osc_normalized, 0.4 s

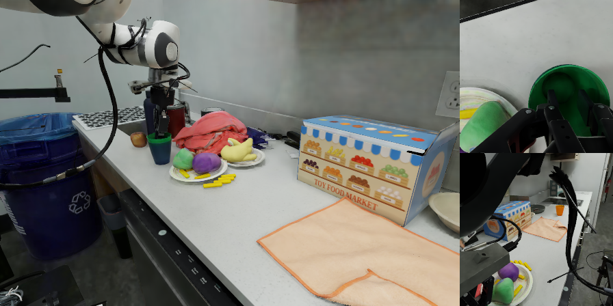R 542 407 87, -17 6 -98, 34 94 0, 28. Camera 163 -340 351, 63 68 -37, 73 -69 -2

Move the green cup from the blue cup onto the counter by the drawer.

[-0.002, -0.001, 0.001, 0.000, 0.000, 0.000, 0.38]
